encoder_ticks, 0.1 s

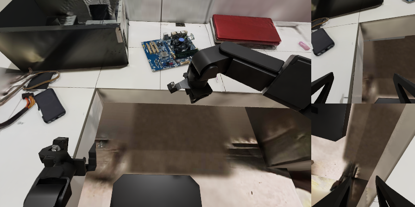R joints -56 28 72 -82 -55 57 82, 526 -119 107, 0 0 -100, 96 29 0, 41. L joints -41 -10 5 123 2 3 -24, 337 275 85, 85 10 -51, 1 -99 -17, 99. Torso joints 20. Base. Camera 217 22 554, 52 0 -85, 2 -100 2
1412,2372,2872,1114,1426,2693,2987,41,1581,1935,2107,3448,2065,2081,1774,99,20,0,0,2048

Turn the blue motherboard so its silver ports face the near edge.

1412,2372,2872,1114,1426,2693,2987,40,1581,1935,2107,3448,2065,2081,1774,99,20,10,0,2048
